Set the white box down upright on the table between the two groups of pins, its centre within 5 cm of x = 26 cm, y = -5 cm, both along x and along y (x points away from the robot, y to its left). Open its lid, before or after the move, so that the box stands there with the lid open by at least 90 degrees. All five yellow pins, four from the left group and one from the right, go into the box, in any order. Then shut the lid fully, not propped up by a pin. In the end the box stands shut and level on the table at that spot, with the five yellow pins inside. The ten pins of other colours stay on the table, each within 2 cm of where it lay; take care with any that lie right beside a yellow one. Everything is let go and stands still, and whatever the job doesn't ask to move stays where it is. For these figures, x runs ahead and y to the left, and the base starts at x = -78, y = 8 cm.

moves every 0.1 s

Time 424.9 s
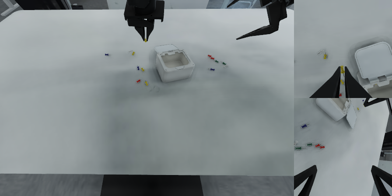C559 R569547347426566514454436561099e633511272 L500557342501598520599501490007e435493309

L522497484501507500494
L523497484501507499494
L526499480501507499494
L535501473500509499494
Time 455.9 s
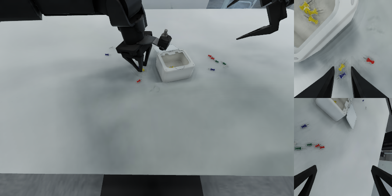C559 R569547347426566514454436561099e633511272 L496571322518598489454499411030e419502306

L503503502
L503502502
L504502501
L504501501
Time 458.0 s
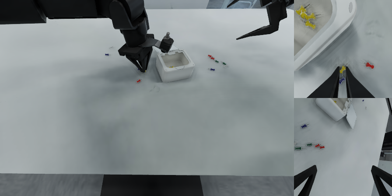C559 R569547347426566514454436561099e633511272 L498571320518597487453497412011e420502307

L489466512502498500491
L491474513503497500491
L491489513503496500491
L491497511502496500491
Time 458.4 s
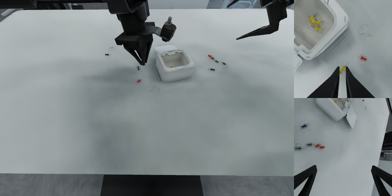C559 R569547347426566514454436561099e633511272 L498564321519598488451498413011e420497305

L491497510501496500491
L491496510501496500491
L491496511502496500491
L493497509501497500491
L496497505
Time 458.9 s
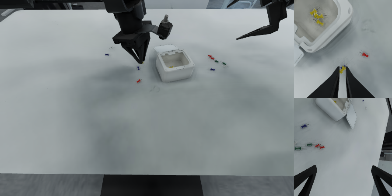C559 R569547347426566514454436561099e633511272 L496564323519598489454499411011e419497305

L499498503
L499498501
hold
hold
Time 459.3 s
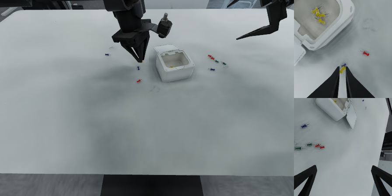C559 R569547347426566514454436561099e633511272 L495563323519598489454499411011e419497304

hold
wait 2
L512490498500497500491
L523479497500494500491
L534480496502494501490
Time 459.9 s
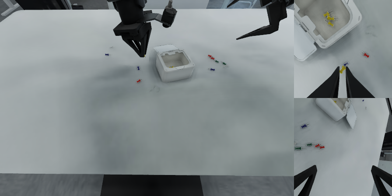C559 R569547347426566514454436561099e633511272 L499558325521597492464500407011e420493304

L543490492501495501491
L543499488499496501490
L541502489500495501491
L542503490500494501491
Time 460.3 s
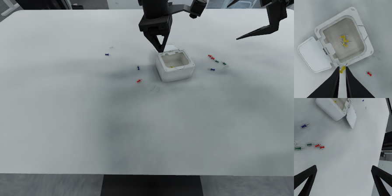C559 R569547347426566514454436561099e633511272 L513556325522598496479500402011e430490307

L538504488499496501491
L526514489
L515523492
L509530491
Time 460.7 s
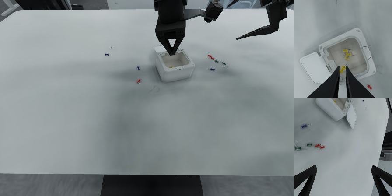C559 R569547347426566514454436561099e633511272 L520559325521598498483502401011e437490309

L508535486498503501491
L507525486497503501514
L507513486497504501508
L509506487498504500506
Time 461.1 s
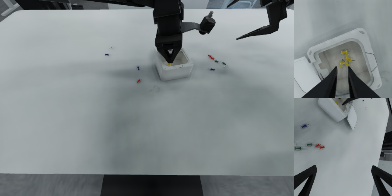C559 R569547347426566514454436561099e633511272 L520565325521598498484501401019e438494310

L509506488499503500500
L508506488499503500500
L508506486498504500500
L507496490498503500500
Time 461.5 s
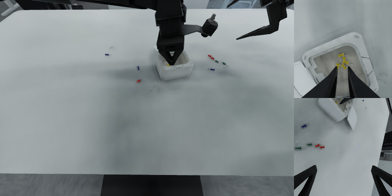C559 R569547347426566514454436561099e633511272 L522565323521598496483500402018e439494310

L505484497
L501472502
L501462506
L501470508504500499500
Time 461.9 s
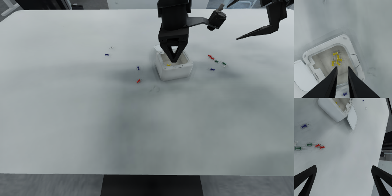C559 R569547347426566514454436561099e633511272 L522558320519598493480497402018e439491310

L500485509503499499500
L499495507
L499496508
L499496507
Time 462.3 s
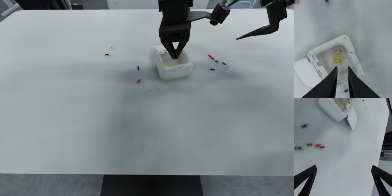C559 R569547347426566514454436561099e633511272 L522557321519598494480498402018e439489309

L499496507
L499497505
L500497504
L500497503
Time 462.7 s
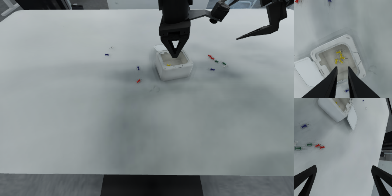C559 R569547347426566514454436561099e633511272 L522557322520598494481498402018e439489309

L500498502
L499498501
hold
hold
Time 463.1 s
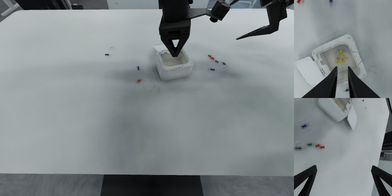C559 R569547347426566514454436561099e633511272 L522556322520598495481499402018e439489309

hold
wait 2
L486502505500496500500
L473503511500491500500
L464503515500489500500
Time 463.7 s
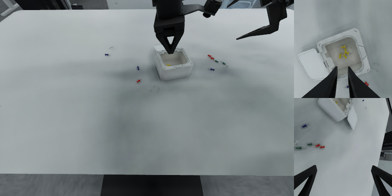C559 R569547347426566514454436561099e633511272 L517555326521598497489499401018e434489308

L463503512500490500500
L465505510499491501500
L462506511499491501500
L471505509499493501500
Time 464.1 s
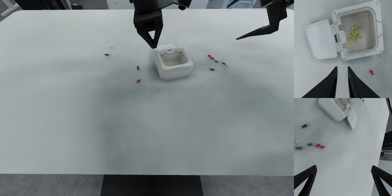C559 R569547347426566514454436561099e633511272 L505555332522598500502500400018e424490304

L471504509499492501500
L469504511500491501500
L461504515500489501500
L469505510499491501500
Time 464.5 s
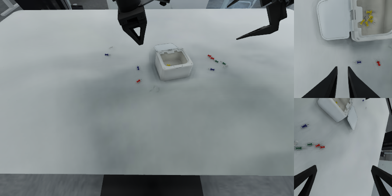C559 R569547347426566514454436561099e633511272 L494555337522598502514500401018e416490301

L471505511499491501500
L469504513499491501500
L460504518500488500500
L467503515500489500500
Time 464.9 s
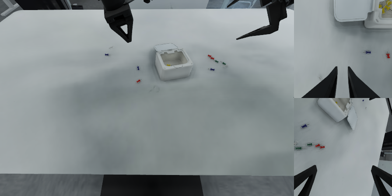C559 R569547347426566514454436561099e633511272 L484556341521598505525499403018e410491298

L468504514500490501504
L468504515500490501500e489498491
L459504519500487501500e486498489
L467502515500490500500
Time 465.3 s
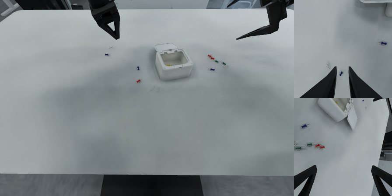C559 R569547347426566514454436561099e633511272 L473556347519598508536500407021e406490295

L472508513499491500500
L475513512499491500500
L473516512499491500500
L474515509498492500500
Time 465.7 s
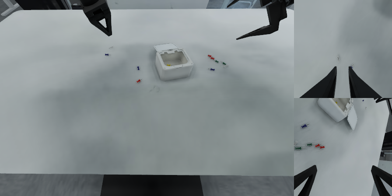C559 R569547347426566514454436561099e633511272 L465556352519598511545501411021e403491293

L484520505498495500500
L492524501498497501500
L495524498497498501500
L497521498
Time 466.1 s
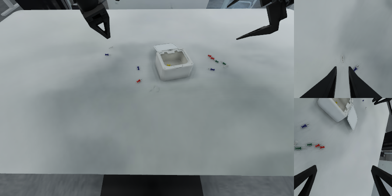C559 R569547347426566514454436561099e633511272 L463560353519597511547501412021e402493293

L498520499
L498520499
L498520499
L498519498
